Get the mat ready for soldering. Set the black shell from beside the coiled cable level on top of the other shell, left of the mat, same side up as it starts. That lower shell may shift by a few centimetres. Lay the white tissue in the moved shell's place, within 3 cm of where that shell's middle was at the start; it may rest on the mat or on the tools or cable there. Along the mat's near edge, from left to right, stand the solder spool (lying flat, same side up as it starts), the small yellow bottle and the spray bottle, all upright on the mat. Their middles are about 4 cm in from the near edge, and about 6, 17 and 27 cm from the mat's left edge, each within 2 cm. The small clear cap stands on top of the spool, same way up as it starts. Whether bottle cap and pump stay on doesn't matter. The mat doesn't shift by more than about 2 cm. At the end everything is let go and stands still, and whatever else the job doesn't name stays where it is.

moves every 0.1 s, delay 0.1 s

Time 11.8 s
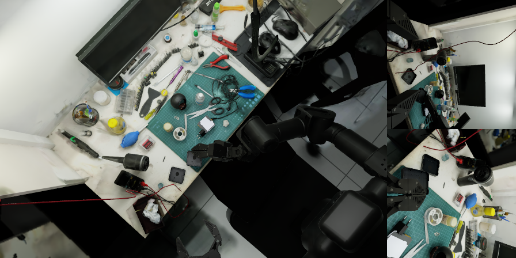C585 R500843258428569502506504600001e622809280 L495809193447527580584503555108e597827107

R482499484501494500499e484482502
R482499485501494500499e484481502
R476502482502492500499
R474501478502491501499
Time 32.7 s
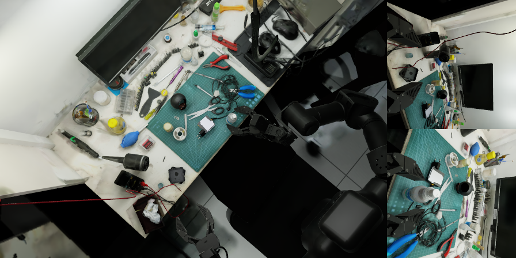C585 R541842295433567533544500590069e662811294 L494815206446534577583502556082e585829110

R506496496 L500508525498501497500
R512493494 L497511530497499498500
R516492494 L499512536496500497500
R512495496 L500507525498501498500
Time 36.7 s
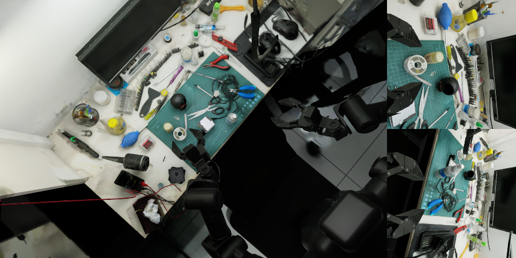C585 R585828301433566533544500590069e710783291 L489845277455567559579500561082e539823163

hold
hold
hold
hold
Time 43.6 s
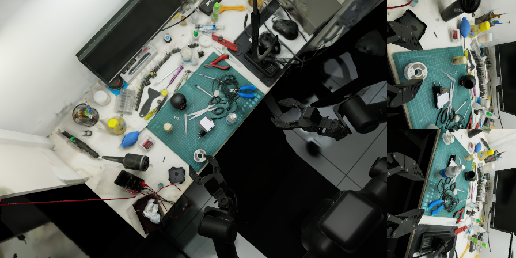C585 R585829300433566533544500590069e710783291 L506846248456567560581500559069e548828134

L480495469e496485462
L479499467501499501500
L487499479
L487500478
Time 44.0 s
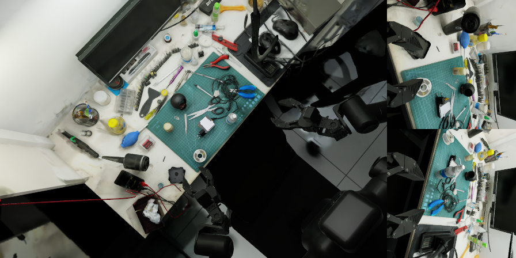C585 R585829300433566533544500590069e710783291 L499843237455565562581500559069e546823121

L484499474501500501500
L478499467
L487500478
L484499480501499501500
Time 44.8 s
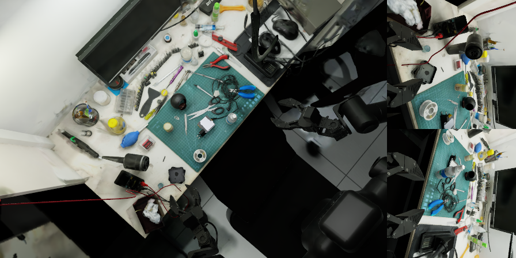C585 R585829300433566533544500590069e710783291 L485843219454563563581500559069e549813104

L482502494e499499499
L482502495
L484500496501500500500
L487499497
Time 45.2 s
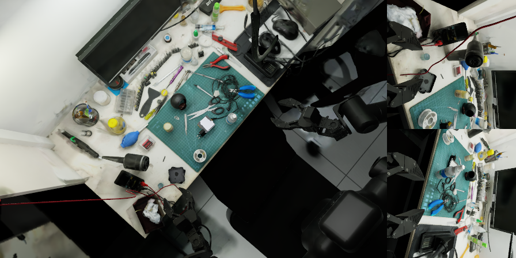C585 R585829300433566533544500590069e710783291 L479843216454562563581500559069e549812103

L490500497
L491499498
L492499499
L492500499501499501500
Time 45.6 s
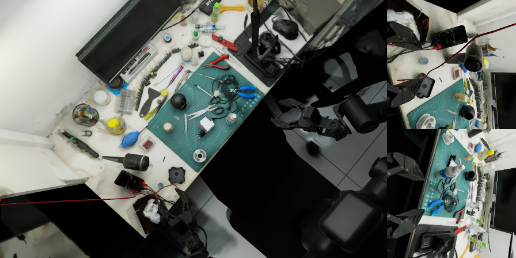C585 R585829300433566533544500590069e710783291 L475844215454562563581500559069e547811103

L492500499
L495502499
L497501499
L498499500
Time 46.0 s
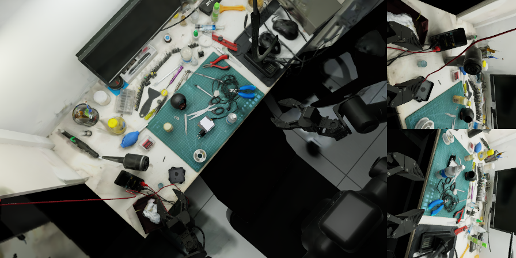C585 R585829300433566533544500590069e710783291 L473844215453561563580500560069e547811103

hold
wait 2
L495505505500500500466
L491511510500500500466
L490515513499500500474
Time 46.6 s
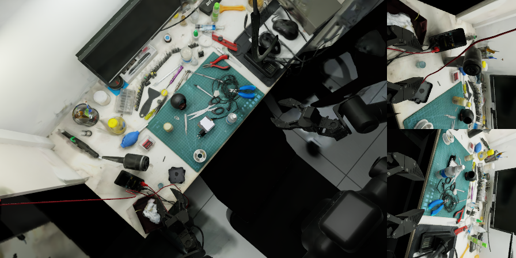C585 R585829300433566533544500590069e710783291 L471845216453561563580500560052e546811105

L490515513499500500491
L492513512
L496508507
L498507505
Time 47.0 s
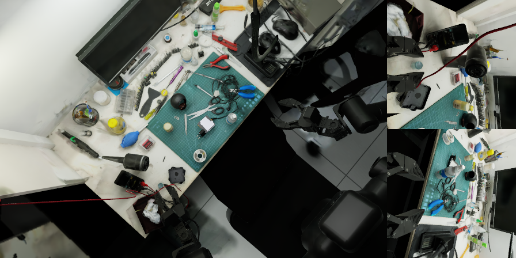C585 R585829300433566533544500590069e710783291 L468850221452562563580501560036e543813109

L496507505
L497508505
L497506505
L498505504
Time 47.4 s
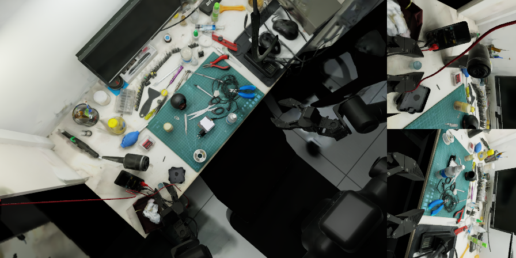C585 R585829300433566533544500590069e710783291 L466853222452562563580501560036e542813111

L498505504
L498505504
L498505504
L499503502
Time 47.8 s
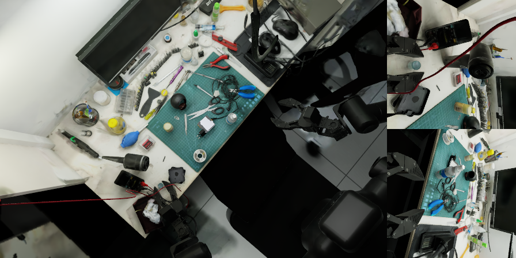C585 R585829300433566533544500590069e710783291 L465855224452562563580501560036e542814112

hold
hold
hold
L500500501501500499464
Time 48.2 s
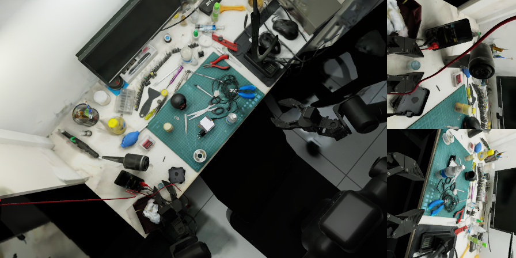C585 R585829300433566533544500590069e710783291 L465856224453562563580501560036e542814113

L500500501501500500464
L500500500500500500475
L501501499500500500479
L501500500500500500479
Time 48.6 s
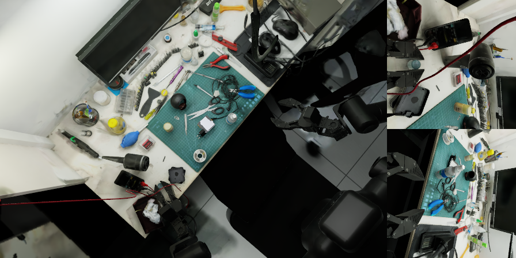C585 R585829300433566533544500590069e710783291 L465856224453561563580500560022e542814113

L500500500500500500479
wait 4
L507490492
L513481484
L521471477
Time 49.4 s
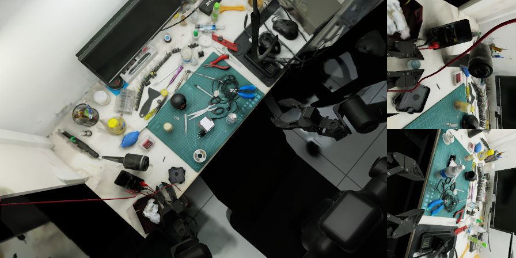C585 R585829300433566533544500590069e710783291 L467853222453561564580499560022e543814110

L529466474
L530474493
L527486512
L529492521
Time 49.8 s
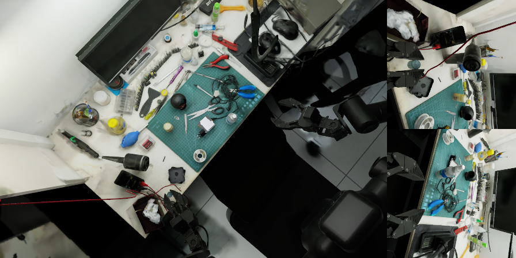C585 R585829300433566533544500590069e710783291 L478843217452562563580500560022e547812104

L525494526
L522497530e498518525
L523499532e498519528
L515498522
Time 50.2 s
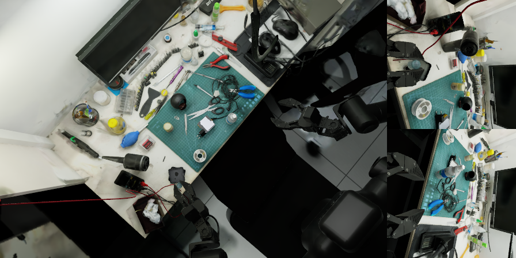C585 R585829300433566533544500590069e710783291 L487841227452562562580500561022e547818111

L514499521
L517500526
L523501532
L514500521
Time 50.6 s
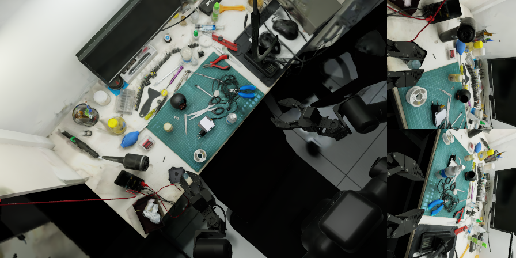C585 R585829300433566533544500590069e710783291 L494841237452561563580500560022e547823120

L514501521500502500490
L516502525
L519502528
L513502520
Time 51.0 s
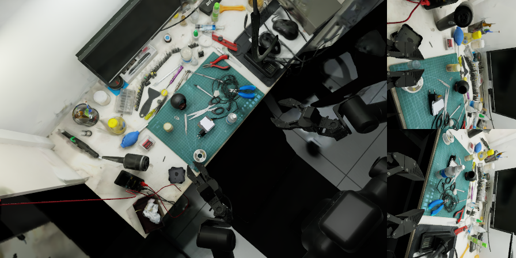C585 R585829300433566533544500590069e710783291 L501841246453561564581500559022e547827129

L509507514
L506511511
L507511510
L506509508
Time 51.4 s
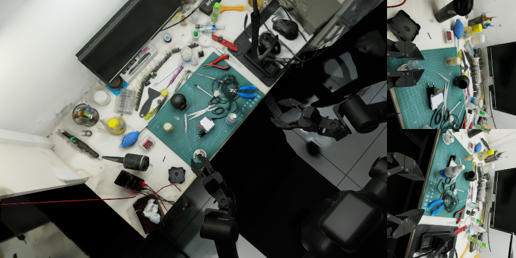C585 R585829300433566533544500590069e710783291 L504844252453561564581501559022e548829134

L505507507
L504506505
L503505505
L503505504
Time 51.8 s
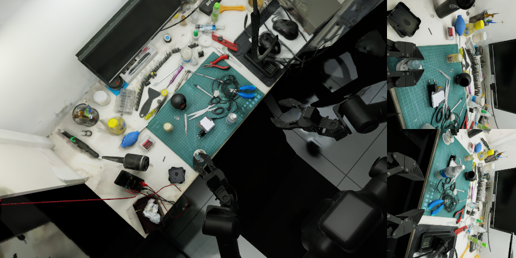C585 R585829300433566533544500590069e710783291 L506847255453561564581501559022e549830135

L503505505
L503505504
L502503503
L501502501
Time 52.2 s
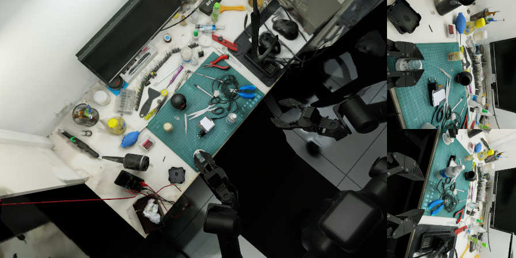C585 R585829300433566533544500590069e710783291 L507848256453561564581500559022e550830136

hold
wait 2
L500501500500500499535
L500500500500500499535
L500499500500500500530
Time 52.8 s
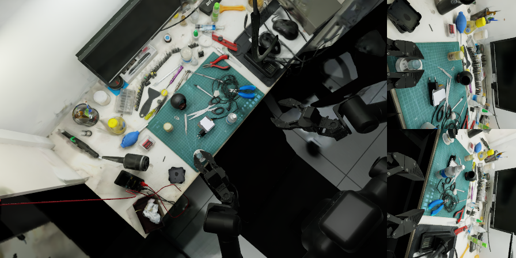C585 R585829300433566533544500590069e710783291 L507849256454562564581500559034e550830136

L500498500500500500512
L500487500
L500475499
L487472509
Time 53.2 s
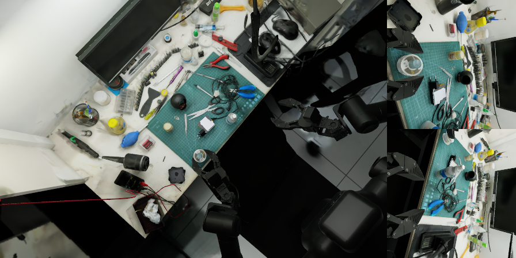C585 R585829300433566533544500590069e710783291 L508846256454563563581500559055e549830138

L477478518501499501500
L477485517
L479493519500499500500
L476498523500498500500
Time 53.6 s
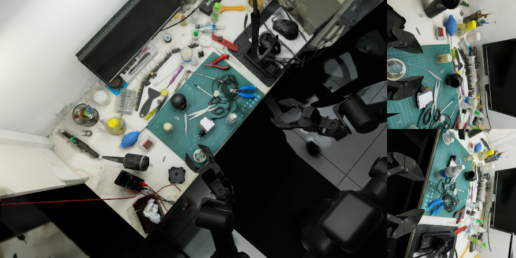C585 R585829300433566533544500590069e710783291 L500839262453561563580500560055e544828147

L477499522
L477499521
L476500521500499499500
L478500520
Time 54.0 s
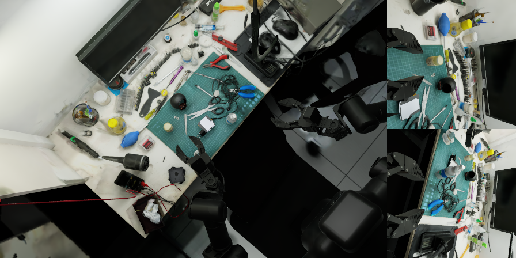C585 R585829300433566533544500590069e710783291 L490839271452561562579500561055e540825155

L487499513
L489499509
L489500511
L489500510500499500500
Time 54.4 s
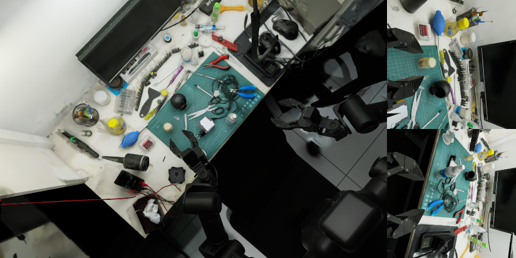C585 R585829300433566533544500590069e710783291 L484839276452562562579500562055e536821160

L492499508
L494499507
L495499506
L495500505
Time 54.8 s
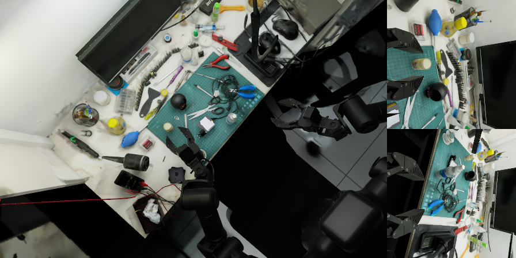C585 R585829300433566533544500590069e710783291 L481839279451562562578500562055e535819163

L495500505
L495499505
L496499505
L498499503
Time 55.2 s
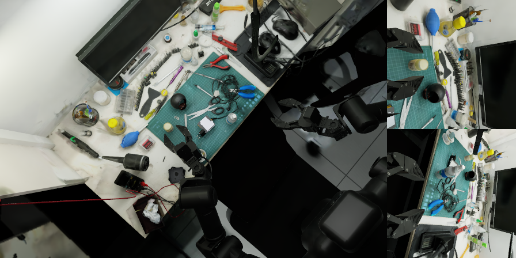C585 R585829300433566533544500590069e710783291 L478839281451562562578500562055e534818165

hold
hold
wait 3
L495508507500499500500
L491515511
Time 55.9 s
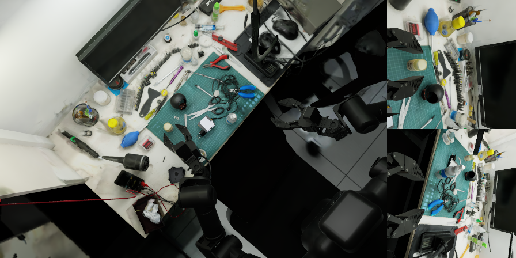C585 R585829300433566533544500590069e710783291 L478839282451561562578500563055e534818165

L491517511
L494509505
L496508503
L496509504
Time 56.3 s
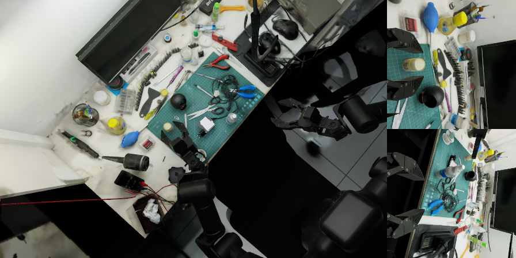C585 R585829300433566533544500590069e710783291 L475844286451562561578500563055e534817168

L497511503
L498508503
L497506502
L498505502
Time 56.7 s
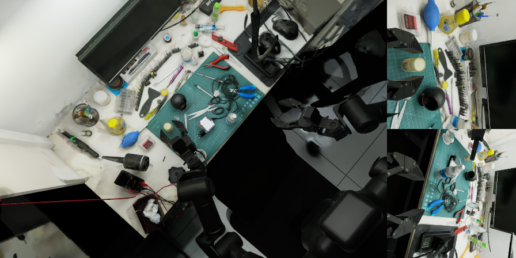C585 R585829300433566533544500590069e710783291 L474848287451562561578500563055e534817169

L497505502
L498506502
L498505501
L499502501
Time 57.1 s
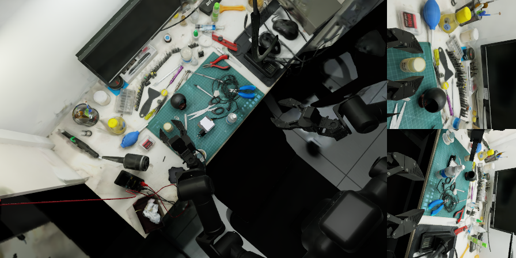C585 R585829300433566533544500590069e710783291 L473850288451562561578500563055e534817169

hold
hold
hold
hold
L500500500500499500460
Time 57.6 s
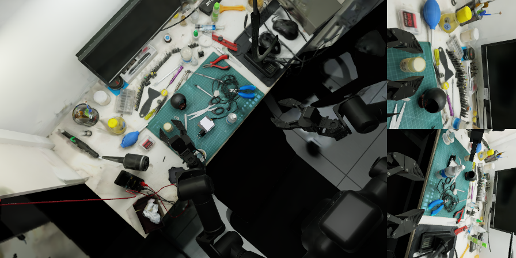C585 R585829300433566533544500590069e710783291 L473850288451562561578500563055e534816169

L500500500500499500460
L500500499500500500460
L499501499500500500466
L499501499500500500466
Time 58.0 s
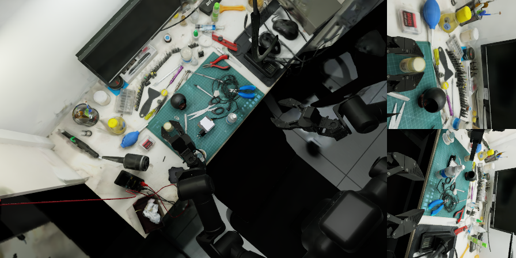C585 R585829300433566533544500590069e710783291 L473850288450562561577500563035e534817170

L500501499500499500466
hold
hold
hold
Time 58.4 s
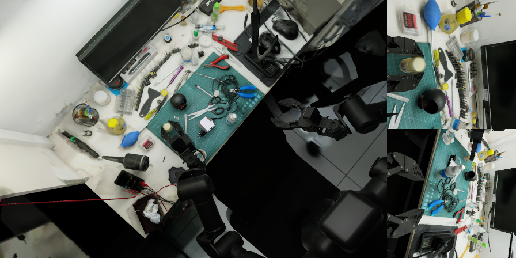C585 R585829300433566533544500590069e710783291 L473850288450561561577500564035e534817169

hold
L505490495
L509479490
L519469485501502501490
L529467481
L533478484501504501490
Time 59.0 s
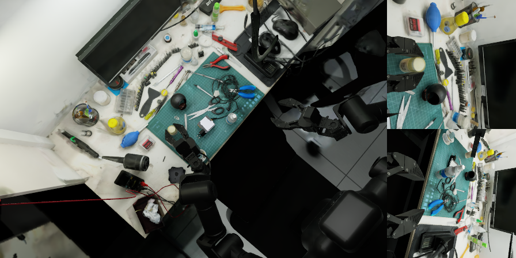C585 R585829300433566533544500590069e710783291 L479842283451562561578500563035e535818166

L533487489501506500490
L529494489500505500490
L529494490500505501490
L532496490500505501490
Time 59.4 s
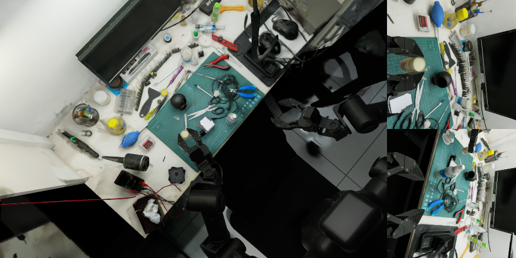C585 R585829300433566533544500590069e710783291 L493838278456562565582500557035e538823161

L532497491501505500490
L532498494501505500490
L532499496500505501490
L533499498500505500490e503503492
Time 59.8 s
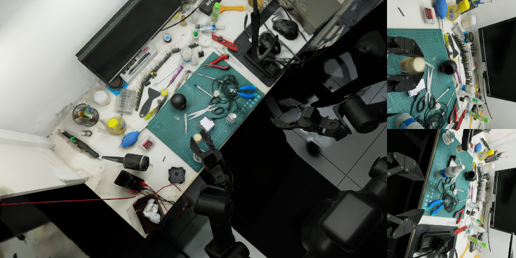C585 R585829300433566533544500590069e710783291 L507837275460562568586500550035e542826157

L534504504500505500490e502502494
L530508507500505501490
L530509508500506500490
L519505505500504500490
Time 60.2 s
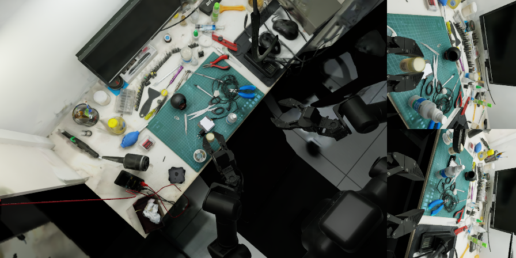C585 R585829300433566533544500590069e710783291 L520840276466562571590500544035e543827155

L509508503
L505512502
L505515500
L503513499
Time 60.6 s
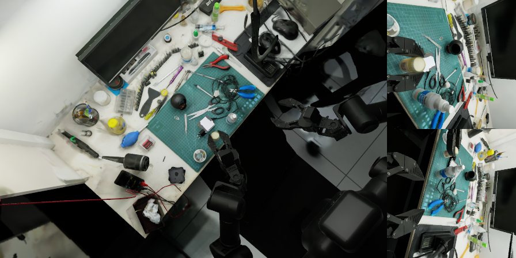C585 R585829300433566533544500590069e710783291 L524843278467562572591500542035e545828154

L502511500
L502509500
L501507500
L500506500
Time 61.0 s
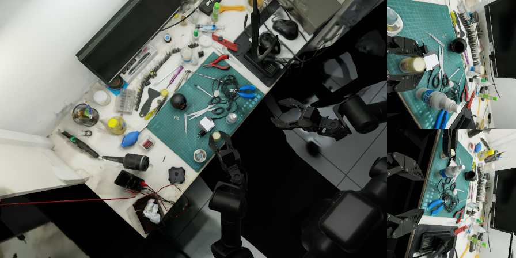C585 R585829300433566533544500590069e710783291 L526848278467562572591500542035e546829152

L500506500
L501507500
L500505500
L500502499
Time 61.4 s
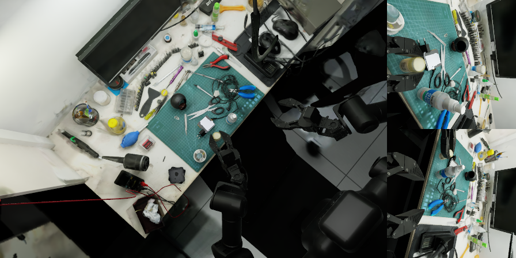C585 R585829300433566533544500590069e710783291 L526850278467562572591500542035e546829151

L499502499
L499502499
L499502499
L499502499
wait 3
L499501499500500500526
L499501499500500500526
L500500499500500500523
